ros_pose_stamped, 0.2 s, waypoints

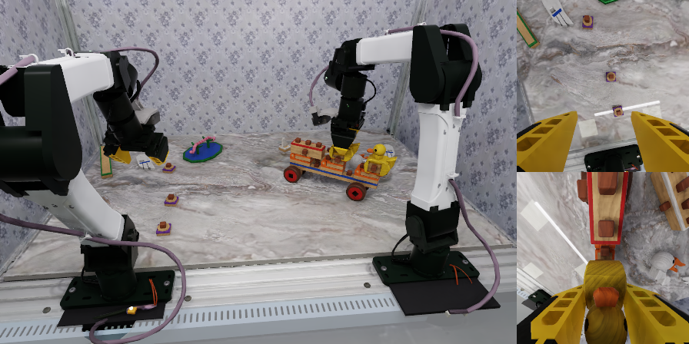R 318 -222 139, -1 2 -100, 83 -56 -2, 42. L 234 288 167, 36 -8 -93, -21 -98 0, 70. Camera -441 78 510, 86 -8 -50, -9 -100 0
right_pose: {position: {x: 0.3181, y: -0.2217, z: 0.1390}, orientation: {x: -0.884, y: -0.467, z: 0.001, w: 0.013}}
right_gripper: {position: 0.0418}
left_pose: {position: {x: 0.2345, y: 0.2881, z: 0.1667}, orientation: {x: 0.976, y: -0.105, z: 0.187, w: 0.022}}
left_gripper: {position: 0.0697}

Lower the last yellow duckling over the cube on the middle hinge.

right_pose: {position: {x: 0.3156, y: -0.2225, z: 0.1261}, orientation: {x: -0.884, y: -0.467, z: 0.000, w: 0.013}}
right_gripper: {position: 0.0000}
left_pose: {position: {x: 0.2343, y: 0.2880, z: 0.1666}, orientation: {x: 0.976, y: -0.105, z: 0.187, w: 0.023}}
